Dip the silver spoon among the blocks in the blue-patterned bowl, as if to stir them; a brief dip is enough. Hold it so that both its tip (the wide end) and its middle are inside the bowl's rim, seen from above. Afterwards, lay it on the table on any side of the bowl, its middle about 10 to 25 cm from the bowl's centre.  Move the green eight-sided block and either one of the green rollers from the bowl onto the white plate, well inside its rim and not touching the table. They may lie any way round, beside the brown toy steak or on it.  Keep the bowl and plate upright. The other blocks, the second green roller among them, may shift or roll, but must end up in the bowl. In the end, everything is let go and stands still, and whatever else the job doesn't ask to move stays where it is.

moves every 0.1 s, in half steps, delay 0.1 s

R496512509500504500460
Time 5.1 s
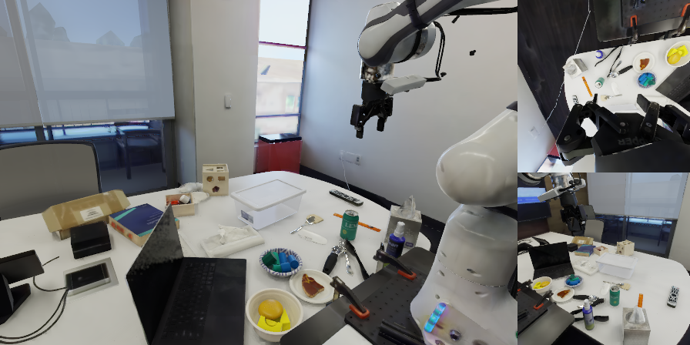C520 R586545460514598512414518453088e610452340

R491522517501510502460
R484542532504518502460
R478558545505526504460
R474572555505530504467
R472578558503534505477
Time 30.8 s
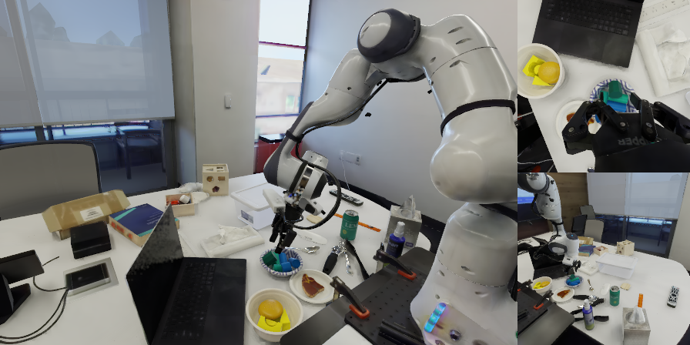C520 R516642450465593490478502598064e575485418

R501498502
R503496501
R502494499
R503494498
R502494496
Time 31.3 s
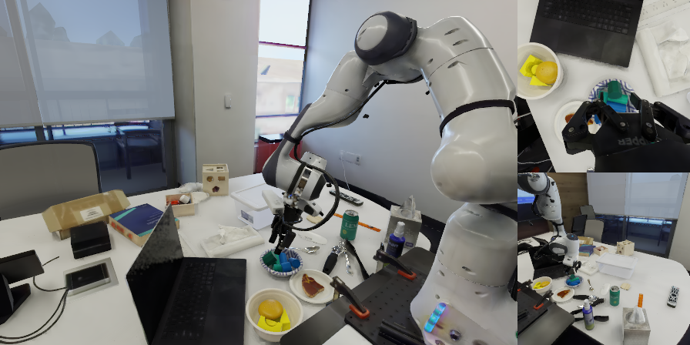C520 R516643451466593490478502597064e574485418

R502494496
R502494496
R502494496
R502494496
R502496496
R501496495
R504498495
R504498495
R504500495
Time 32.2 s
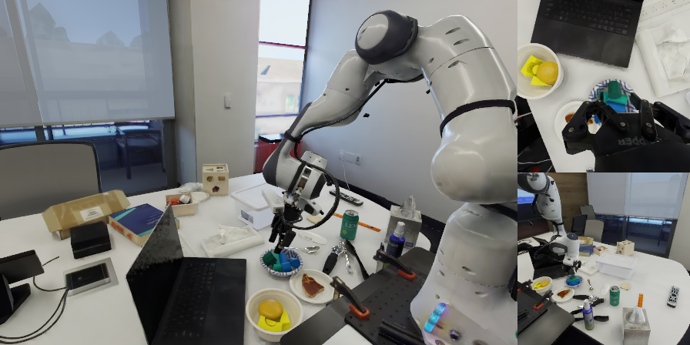C520 R516642450466593490478502597064e574485418

hold
hold
hold
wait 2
R498514501508498502500
R497528502514498504500
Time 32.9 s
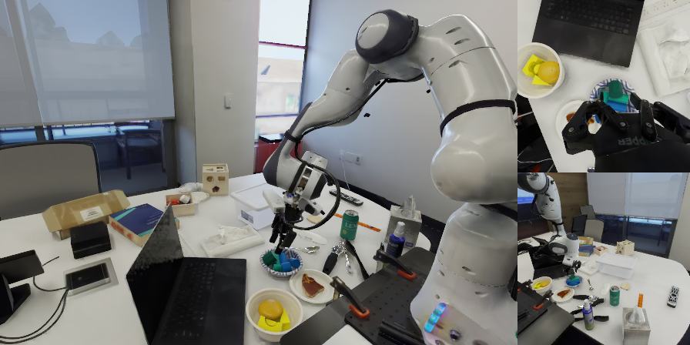C520 R517642450466593490477502597064e574485418

R492540502514498504500
R488552503509500504500
R484554505505502501500
R478552510505504501500
R474546515505504501500
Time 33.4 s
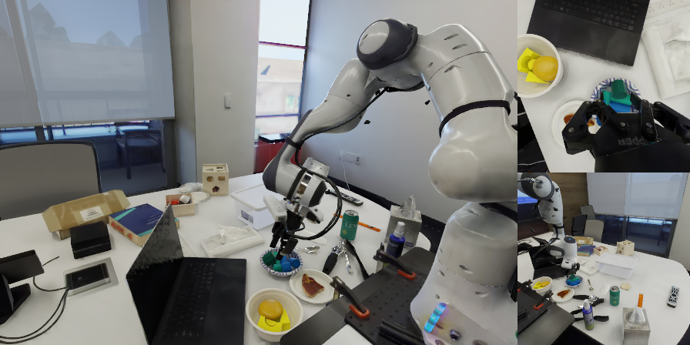C520 R517647448465593493475498597064e577489422

R472542516506502503500
R475534517506502503500
R478526518505502501500
R483520519504504502460
R485514518505504501460
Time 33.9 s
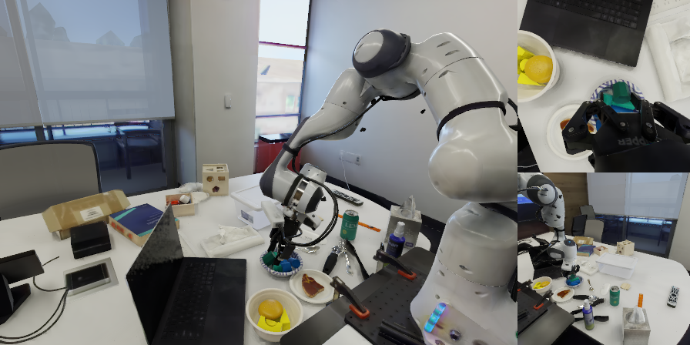C520 R515651448465593493475498597060e576494424

R487514517505504501460
R488514514505504501460
R488514512504502502460
R492514510501502502462
R493514509501502502462
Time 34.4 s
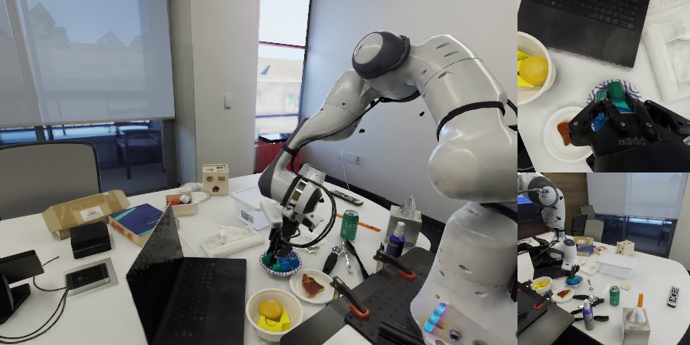C520 R514651449465593495476496597039e576494424

R493514509501500502462
R493514509
R493514509
R495514508
R495514508
R498498508
R500484507
R503460510
R508436509
R512422505
R518416494
R518434487
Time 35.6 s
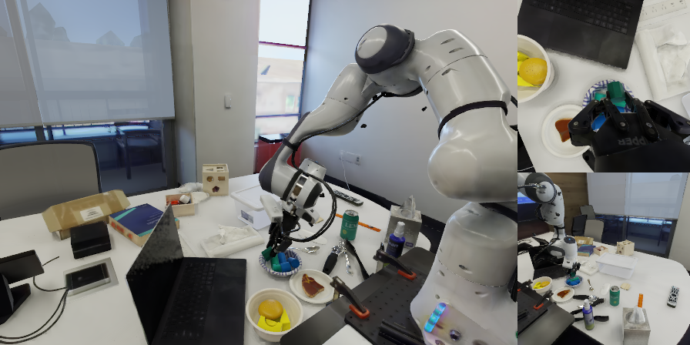C520 R514645452464593497475493597039e577491422

R519454484495502499490
R516474484494504497490
R514484485494504497490
R512490486495504499490
R509490488495504499490
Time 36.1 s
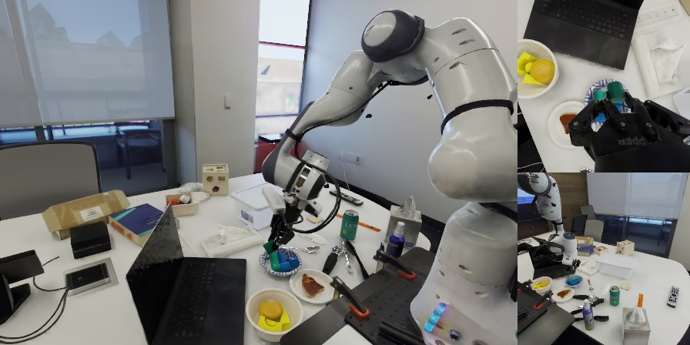C520 R515640452464593497475494597039e578485419

R506488490
R503490494
R502492496
hold
hold
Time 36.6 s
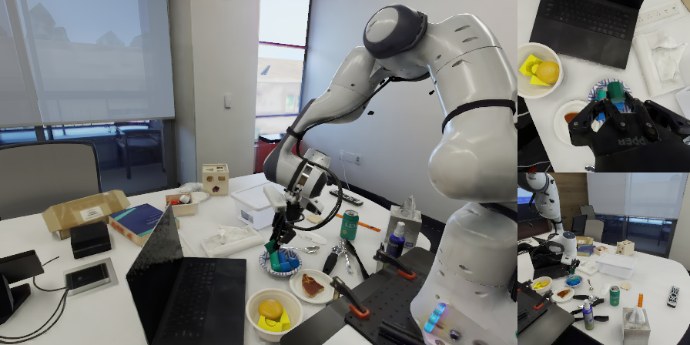C520 R516639450464593495477496597039e578483418

hold
R499504503
R499504503
R497504502
R497504502
R497504502
R497504502
R497504502
R497504502
R498504504
R498504504
R498504504
R498502504
R498502504
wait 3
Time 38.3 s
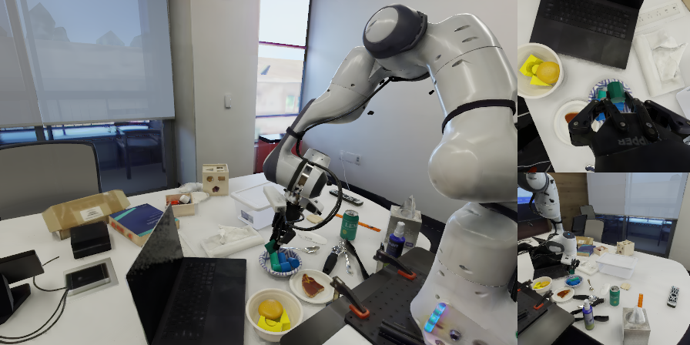C520 R516639450464593495477496597038e577483417

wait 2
R510498494505496492490
R518494487508492486490
R531488475515486475490
R539476463522484466490
R547466454526482461490
